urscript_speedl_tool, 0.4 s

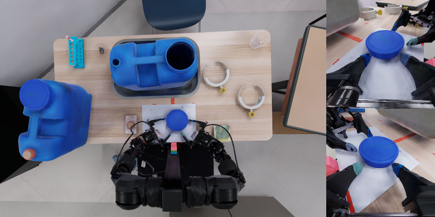R 71 1196 -130, -78 38 50, 52 -5 85, 75. L -26 1195 -124, 83 30 48, 50 1 -87, 75. Camera 1214, -4 100 -3, 100 4 0

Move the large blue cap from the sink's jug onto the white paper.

speedl(in_tool([-0.006, 0.024, -0.054, 0.01, 0.02, 0.00]), a=5) # right
rq_move(0) # right
speedl(in_tool([0.007, -0.021, -0.052, 0.01, 0.04, 0.00]), a=5) # left
rq_move(153) # left
